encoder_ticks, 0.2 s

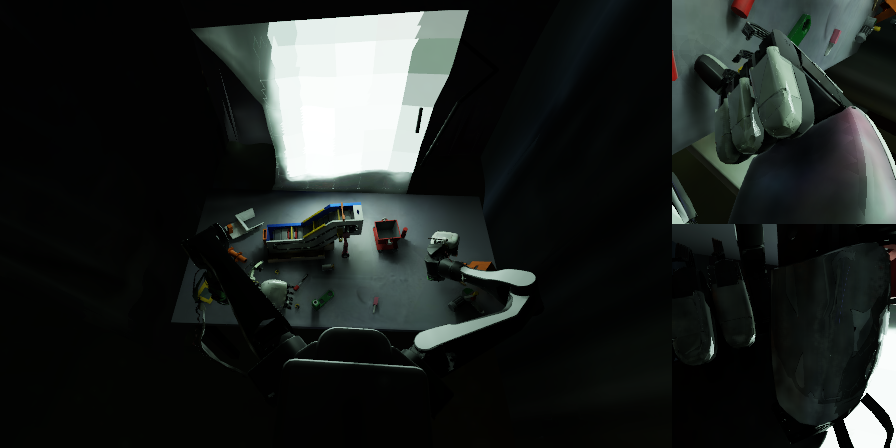R joints -38 -53 54 100 57 -138, 431 -309 57, 11 14 -98, -86 51 -2, 26, tips 30 97 73, 32 45 78, 27 73 8, 43 70 -3, 56 69 -17. L joints 95 -49 58 43 -74 88, 230 263 16, -1 -2 -100, 4 -100 2, 28, tips 27 -96 80, 27 -41 82, 22 -72 16, 38 -71 6, 54 -70 -5. Camera -198 31 1221, 54 4 -84, 9 -100 2
1615,1448,2658,3182,2697,479,26,30,97,73,32,45,78,27,73,8,43,70,-3,56,69,-17,3126,1486,2708,2536,1211,3054,28,27,-96,80,27,-41,82,22,-72,16,38,-71,6,54,-70,-5

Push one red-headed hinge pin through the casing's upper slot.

1615,1448,2658,3182,2697,479,32,30,97,73,32,46,77,27,73,8,43,70,-3,56,69,-17,3125,1477,2714,2535,1218,3061,31,27,-96,80,27,-42,81,22,-72,16,37,-71,6,54,-70,-5
